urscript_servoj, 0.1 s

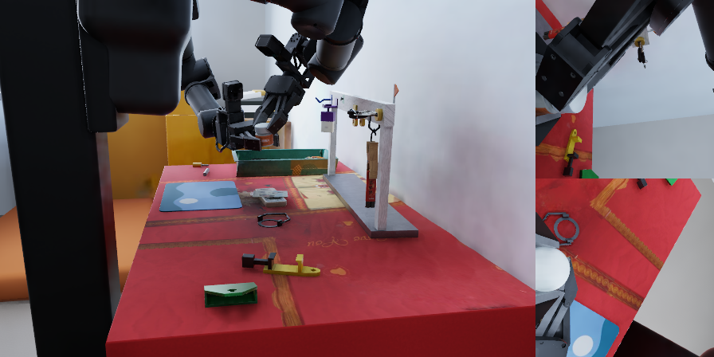R joints -79 -18 104 -91 -19 -50 102, 224 -51 203, -50 -31 -81, -57 82 4, 40. L joints -14 51 -78 -115 13 -17 9, 225 -58 166, 40 -92 -7, -91 -39 -13, 41. Camera 73 -1070 334, 15 96 -24, 99 -15 0
servoj([-1.3739, -0.3150, 1.8124, -1.5861, -0.3372, -0.8697, 1.7875]) # right
rq_move(159) # right
servoj([-0.2400, 0.8889, -1.3540, -2.0022, 0.2243, -0.3044, 0.1591]) # left
rq_move(156) # left

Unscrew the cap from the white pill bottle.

servoj([-1.4250, -0.3132, 1.8517, -1.6011, -0.3540, -0.8718, 1.7489]) # right
rq_move(255) # right
servoj([-0.2401, 0.8885, -1.3537, -2.0041, 0.2235, -0.3040, 0.1587]) # left
rq_move(255) # left
